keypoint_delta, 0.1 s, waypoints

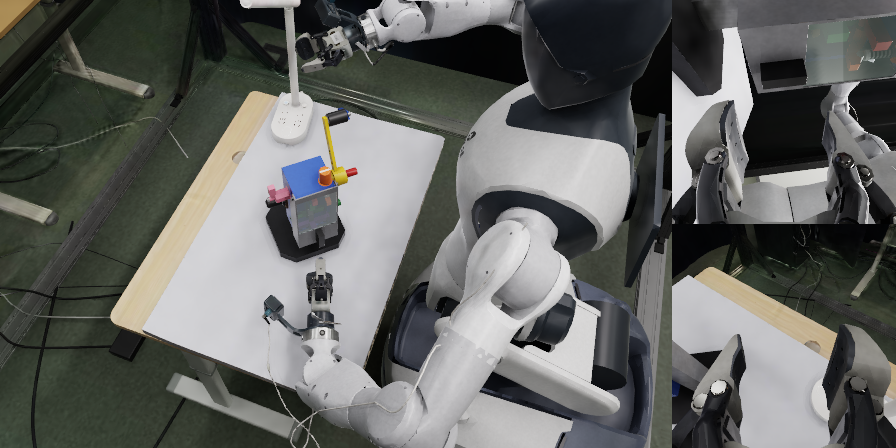R -76 914 1026, -92 27 -27, -27 5 96, 60. L -34 1131 614, -3 -9 100, 6 -99 -9, 59. Camera 1244, 0 84 54, 100 0 0

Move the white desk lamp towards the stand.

R499520529492500516502499509 L500500501500496499499504500
